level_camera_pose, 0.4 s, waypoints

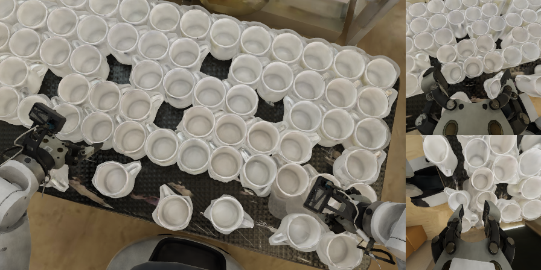R 272 939 25, -41 89 23, 51 1 86, 45. L -289 946 198, 43 58 69, 86 -3 -51, 121. Camera 1144, 0 98 19, 100 0 0
R568735256459589523551501586045 L428736300543558569586497449121

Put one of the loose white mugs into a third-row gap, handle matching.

R566747246468595503512501599044
